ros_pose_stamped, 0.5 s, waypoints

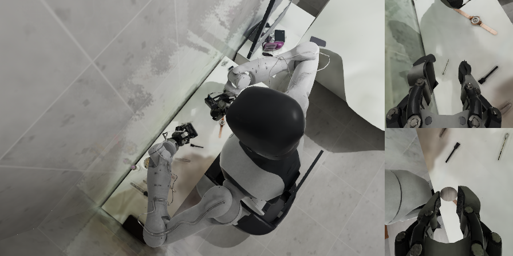R 253 -95 139, -8 78 -62, 83 -29 -48, 27. L 318 44 169, -3 -83 -56, -90 27 -35, 36. Camera 144 247 1383, 13 -17 -98, -78 -62 0
right_pose: {position: {x: 0.2527, y: -0.0955, z: 0.1388}, orientation: {x: -0.785, y: -0.439, z: -0.173, w: 0.401}}
right_gripper: {position: 0.0268}
left_pose: {position: {x: 0.3184, y: 0.0444, z: 0.1690}, orientation: {x: 0.461, y: -0.753, z: 0.392, w: 0.258}}
left_gripper: {position: 0.0361}

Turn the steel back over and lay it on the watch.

right_pose: {position: {x: 0.2256, y: -0.1415, z: 0.0783}, orientation: {x: -0.783, y: -0.590, z: -0.103, w: 0.166}}
right_gripper: {position: 0.0216}
left_pose: {position: {x: 0.3269, y: 0.0410, z: 0.1352}, orientation: {x: 0.556, y: -0.804, z: 0.166, w: 0.130}}
left_gripper: {position: 0.0362}
